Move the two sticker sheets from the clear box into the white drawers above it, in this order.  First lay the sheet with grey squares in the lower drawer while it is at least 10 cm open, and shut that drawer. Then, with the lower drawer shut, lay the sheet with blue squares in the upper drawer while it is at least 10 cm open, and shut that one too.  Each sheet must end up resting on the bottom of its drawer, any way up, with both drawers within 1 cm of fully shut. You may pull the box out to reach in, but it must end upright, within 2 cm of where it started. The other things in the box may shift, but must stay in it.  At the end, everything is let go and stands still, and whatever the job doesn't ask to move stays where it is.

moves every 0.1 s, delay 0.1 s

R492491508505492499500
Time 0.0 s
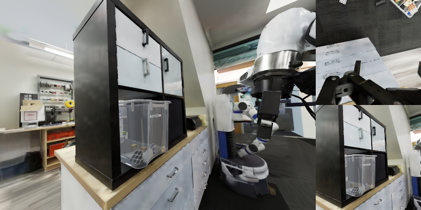C496 R568526313468595495434474429088e686435254

R484482517509484499500
R472468530516473498489
R461459539520465497489
R455454545522461496484
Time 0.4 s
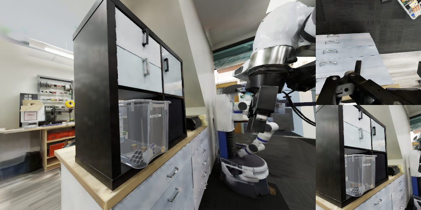C496 R565521318468595501447483417082e684434256

R452454548522458494493
R452454549523458493487
R452454549523457493493
R452454549524457493487
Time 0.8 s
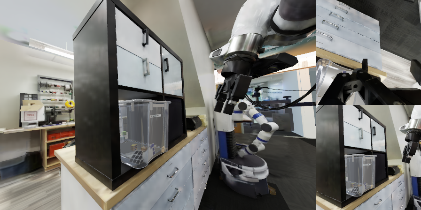C496 R552507330468594512485508401066e676430263

R453453550524457493492
R451454551524457493484
R448454553524457493491
R445460553522460493492
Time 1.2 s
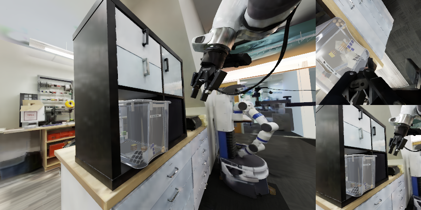C496 R539493344465591521528532409050e666428270

R443466553521464493500
R440478552518469492500
R438486551515474492500
R443493545511480493500
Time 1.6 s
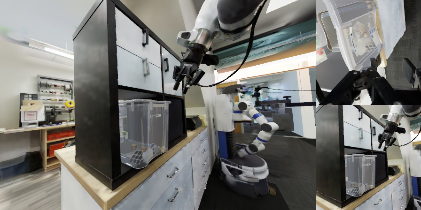C496 R526484357461588526559545433046e653427278

R450496537508484494500
R465496524504490496500
R479495514501494498500
R489493506500496499500
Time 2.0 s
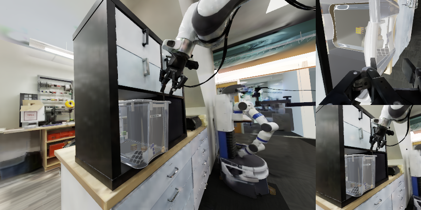C496 R513484367462588529570548447046e639429284

R495493502
R497493501
R498495500
R498496501
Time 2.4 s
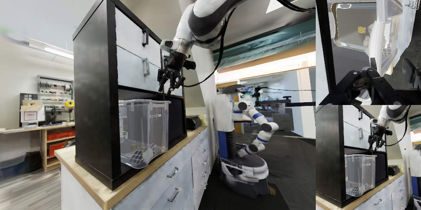C496 R512483368462588529571548448046e637430285

R497498501
R498500501
R498501500
hold
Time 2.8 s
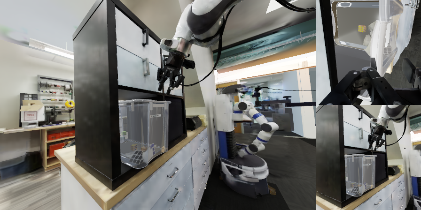C496 R511482368462588527572547449046e636430285

hold
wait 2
R497509503499501499500
R492518507498501498500
R487527510498502498500
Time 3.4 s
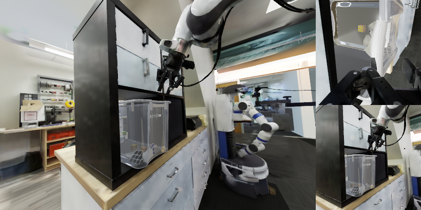C496 R511483369462589527572546448046e635430285

R483532514498502497500
R482531515499502497500
R482528515
R487517512
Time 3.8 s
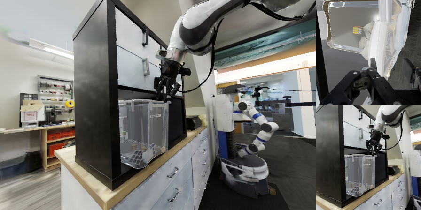C496 R507493371466591525573542446046e629432288

R491508509
R495500507500501501460
R497497506500501502460
R498497505500501502460
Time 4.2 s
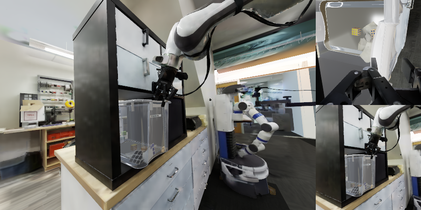C496 R505496373467591525573541446039e626434289

R499500503500500501466
R505501496500500500475
R512502489500500500485
R524502480500500500485
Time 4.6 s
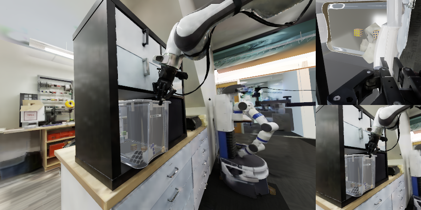C496 R505495374467591525572542445016e626434289

R536502471500500500485
R549503461
R559503454
R564505451501500501490
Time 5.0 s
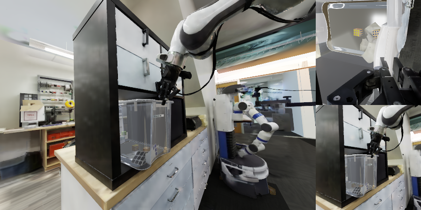C496 R510495370466591525573542446016e632432287

R565507450502501502490
R564512450504501504490
R563516451504501505490
R558519454505501506490
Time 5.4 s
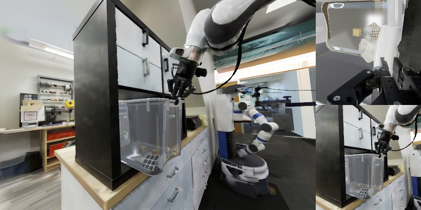C496 R524497360464590526572545446016e648428280

R555522457506500507490
R550524462506500507490
R545525466506500507490
R542526468506501507490
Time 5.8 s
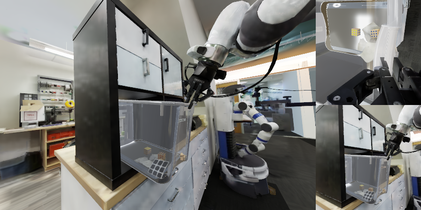C496 R535502351458586531568552449016e663427274

R539527470506501507490
R538527471506501508490
R537528472506500508490
R535526473506500507490
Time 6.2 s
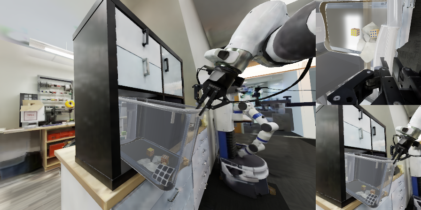C496 R543508345452580535564560452016e671428268

R534526473505500507490
R529523476503501504490
R524520480
R520516483
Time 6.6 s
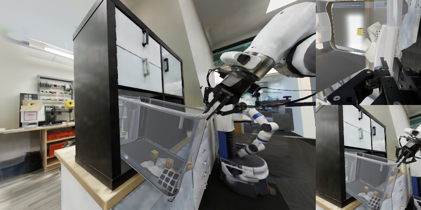C496 R547511342446575539559567455016e675430264

R517514486
R514513488
R513512489
R511510490500500499523
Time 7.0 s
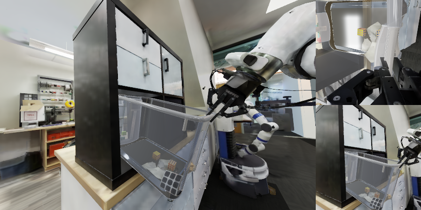C496 R550513340446574540559567455016e677431261

R508507492500500499523
R512495490500500499523
R515481488500500500515
R511462491498503502507
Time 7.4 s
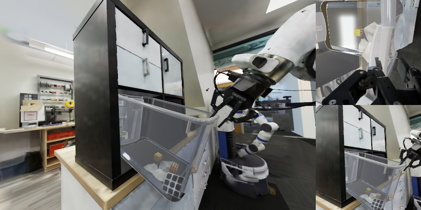C496 R553516337447575540559566454035e680432259

R505448493496506505500
R487435503490512510500
R470426514485517514500
R455422522481521516500
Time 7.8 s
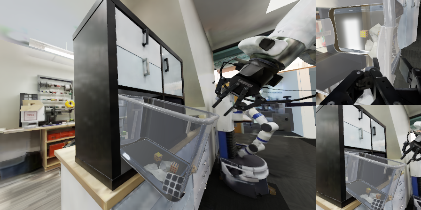C496 R556503337446573542551568447039e689436255

R446422527478522516500
R439424530477523516505
R435426533477524516505
R431429536477525516505
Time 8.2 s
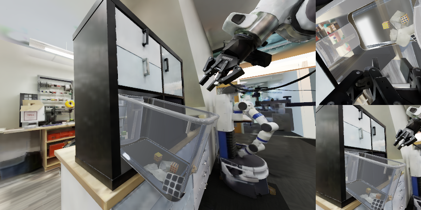C496 R548483342442570542527565429040e686434256

R429433540477525517500
R428440542478525517500
R428446543479525518500
R426453544480525518500
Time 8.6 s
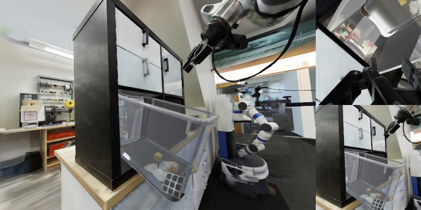C496 R532461353440567545490549413045e670429263

R425457545480525519500
R425460546481524518500
R426462548482524518500
R436468543485521515500
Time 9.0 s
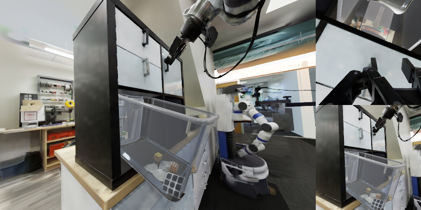C496 R515449363439563549459528413045e654427271

R445474537488517512500
R460483526492510507500
R472489518495505504500
R481493511497502501500
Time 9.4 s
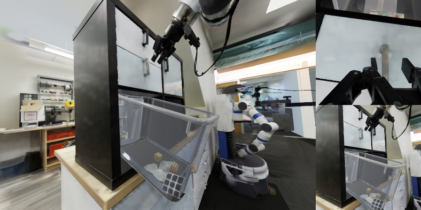C496 R503443371440561552442512419045e642428279

R486495508
R488496506
R489497505
R489496505
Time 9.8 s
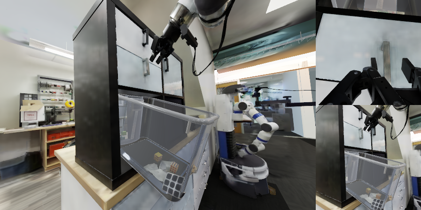C496 R502442372441561552441511420045e640429281

R491494504
R494493503
R498494500
R500496499
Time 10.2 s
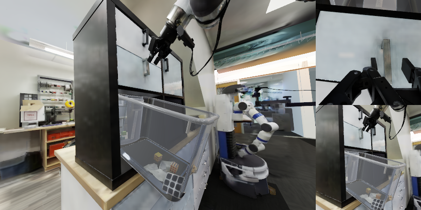C496 R499442374441562552441510420045e637429284

R501498498
R502500498
R502501498
R502501498
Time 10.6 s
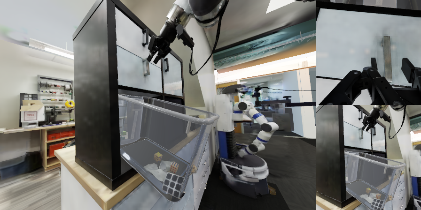C496 R499441374441561552441510420045e637430284

R502501498
R502501498
R502501499
R503501499
R503501500
R503501500
R498506503
R493510507
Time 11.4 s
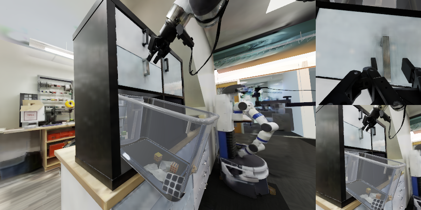C496 R499441374440562552441510420045e637430284

R487514511
R482516515
R478516517
R476512517
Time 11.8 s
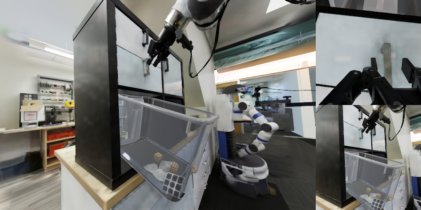C496 R498446375442563551441512420045e636430285

R478504514501500504500
R482499511501500504500
R486495508501501504460
R488493506500501504460
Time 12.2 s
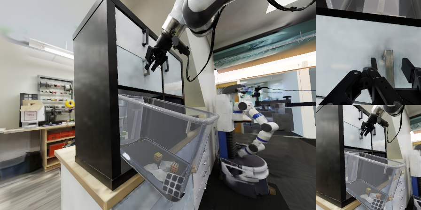C496 R495450378443564551442513420044e633431287

R489493505500501505460
R489494505500501504467
R499496498500501504476
R511498491500501503485
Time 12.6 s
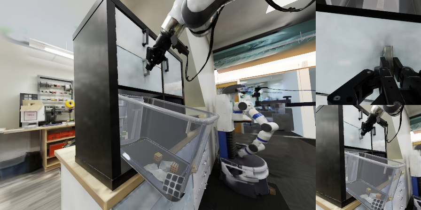C496 R494448378442563552442512420015e633431288

R525498483500501503488
R537498474500501502488
R549498465499501501488
R557499459
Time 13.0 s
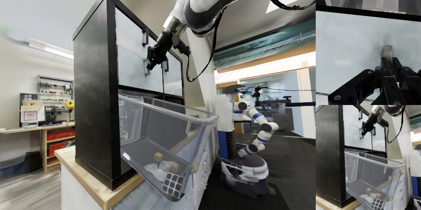C496 R496448376441561552441511420013e635430285

R556498459
R553498461
R546498466
R539498471
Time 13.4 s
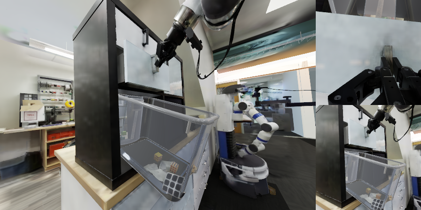C496 R507448368442562552441512420013e645428277

R529498478
R521498484
R515498488
R512498490
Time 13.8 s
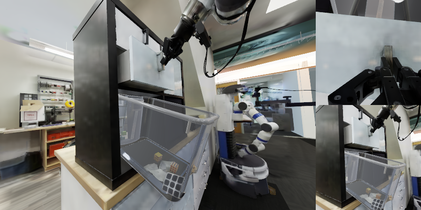C496 R513448364442562553440511421013e651427272

R510498492
R508498494
R504498496
R501498498
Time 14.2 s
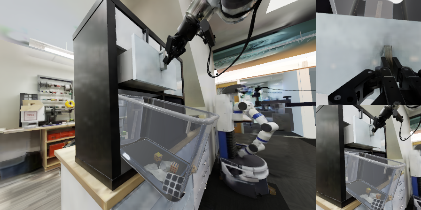C496 R516448362441562552440510420013e654427270

R498498500
R497498501
R497498502
R497498502
R497498502
R497498502
R497498502
R497498502
R497498502
R497498502501499500534
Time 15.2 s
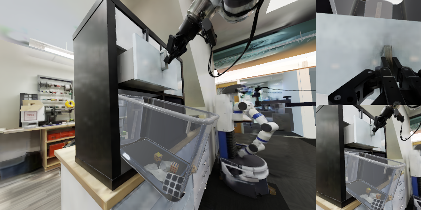C496 R516448361441562552440510420013e655427269

R497497502501499500534
R507501495501500500533
R520514487498501498524
R530525480496501496512
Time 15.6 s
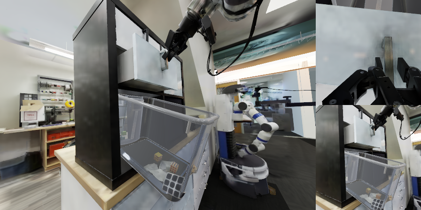C496 R516445361439559552441511420035e655427269

R538532473495502496500
R537550466489502493490
R535567460483502491493
R530581459479502490494
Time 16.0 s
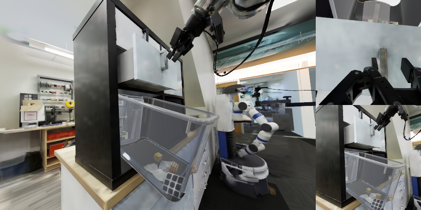C496 R521450355440562550442508419039e660427265

R527587461477501489500
R524589466477500489500
R522589470478499489500
R517588476480498490500
